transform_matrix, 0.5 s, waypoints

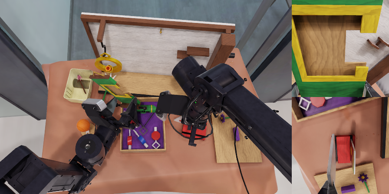R 309 -132 166, 2 1 -100, 96 -29 1, 3. L 377 57 150, 90 -43 -9, -30 -76 58, 72. Camera 126 -3 813, 37 0 -93, -3 -100 -1
right matrix: 0.287 0.958 0.016 0.309 0.958 -0.287 0.006 -0.132 0.010 0.013 -1.000 0.166; gripper: 0.003
left matrix: 0.320 -0.304 0.897 0.377 0.490 -0.758 -0.431 0.057 0.811 0.577 -0.094 0.150; gripper: 0.072

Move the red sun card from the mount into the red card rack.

right matrix: 0.250 0.967 -0.044 0.302 0.945 -0.254 -0.208 -0.153 -0.213 0.010 -0.977 0.112; gripper: 0.000
left matrix: 0.321 -0.304 0.897 0.377 0.489 -0.758 -0.431 0.057 0.811 0.577 -0.094 0.150; gripper: 0.031
